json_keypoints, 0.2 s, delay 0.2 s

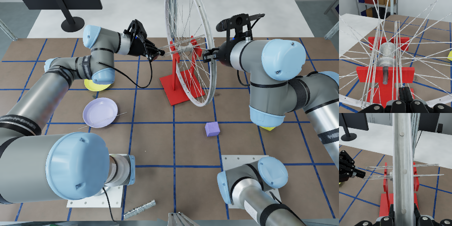R 358 -116 491, 72 26 -64, 35 -94 0, 24. L 485 63 363, 30 -78 -55, -93 -36 0, 4. Camera -114 24 942, 46 0 -89, 0 -100 0
{"right": {"points": [271.6, -147.4, 568.3, 350.3, -94.9, 491.2, 365.6, -136.4, 491.3]}, "left": {"points": [449.0, 156.5, 428.7, 474.3, 58.7, 362.9, 496.5, 67.3, 363.0]}}

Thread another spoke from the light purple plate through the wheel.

{"right": {"points": [271.5, -147.3, 568.2, 354.2, -106.0, 491.0, 361.3, -125.0, 491.1]}, "left": {"points": [453.1, 148.9, 426.1, 480.1, 51.8, 360.2, 498.9, 59.0, 360.2]}}
